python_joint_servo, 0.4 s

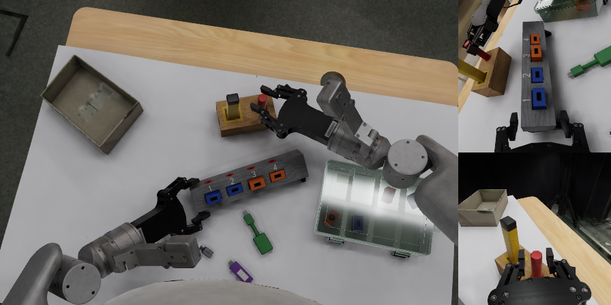R joints 41 33 -88 -61 55 -30 27, 451 12 94, 34 92 -20, 94 -34 1, 30. L joints 40 15 5 -106 38 -17 -25, 266 100 39, 64 -58 -50, -76 -42 -49, 59. Camera 134 17 944, 24 4 -97, 18 -98 0
right.servo_j([0.719, 0.574, -1.529, -1.073, 0.960, -0.525, 0.474])
right.gripper.move(0.030)
left.servo_j([0.694, 0.260, 0.094, -1.844, 0.664, -0.298, -0.444])
left.gripper.move(0.059)

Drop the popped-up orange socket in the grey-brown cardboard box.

right.servo_j([0.717, 0.604, -1.530, -1.097, 0.962, -0.531, 0.477])
left.servo_j([0.733, 0.267, 0.086, -1.895, 0.658, -0.294, -0.449])
left.gripper.move(0.060)
